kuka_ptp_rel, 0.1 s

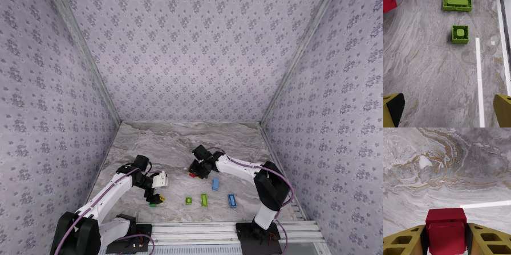R joints 44 102 68 -33 -11 65, 271 -1 68, 16 40 -90, -31 -85 -43, 31. L joints -15 66 40 -54 41 70, 164 151 105, -3 -67 -75, -100 -2 6, 81. Camera -119 37 875, 68 -3 -73, -2 -100 3

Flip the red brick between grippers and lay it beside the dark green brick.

R: PTP_REL {A1 -0.76, A2 -2.49, A3 -4.00, A4 4.49, A5 -2.68, A6 0.54}
R: GRIP(20.4)
L: PTP_REL {A1 -0.01, A2 0.71, A3 -0.65, A4 3.06, A5 2.84, A6 -1.40}
L: GRIP(82.0)
